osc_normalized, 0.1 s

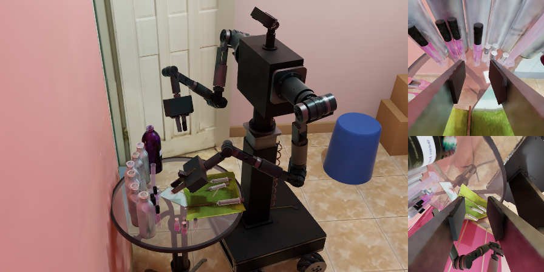R 397 -78 197, 1 47 -88, -88 -42 -23, 28. L 529 229 112, 78 -16 -60, -20 -98 1, 31. Camera 864 1539 1303, -28 -78 -56, -94 34 0

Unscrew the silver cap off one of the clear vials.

[0.026, 0.155, 0.005, 0.005, 0.063, -0.120, 0.35, 0.040, -0.071, -0.028, -0.008, -0.111, -0.019, 0.26]
